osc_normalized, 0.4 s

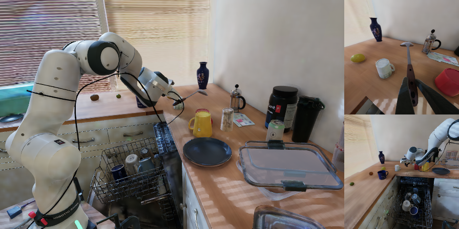R 804 11 108, 71 -25 -66, -33 -94 0, 18. Camera -174 -577 517, 76 50 -40, 53 -84 -4

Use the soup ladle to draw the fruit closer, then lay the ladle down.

[0.008, 0.005, 0.009, 0.002, 0.001, 0.005, 1.00]
